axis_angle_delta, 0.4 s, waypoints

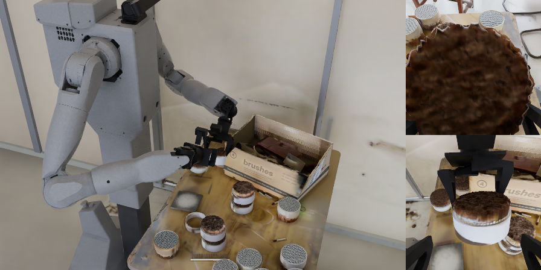R 401 -76 321, 5 87 -49, 100 -6 0, 89. L 409 24 247, -2 -78 -62, -100 3 -1, 83. Camera 898 -1445 1403, -29 77 -56, 94 35 0

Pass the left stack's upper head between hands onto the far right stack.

right position: 0.3 4.3 -4.5; rotation: 0.22 -0.06 0.97 0.4
left position: 0.0 0.1 0.1; rotation: 0.06 0.04 -1.00 0.1; gripper: 7.0
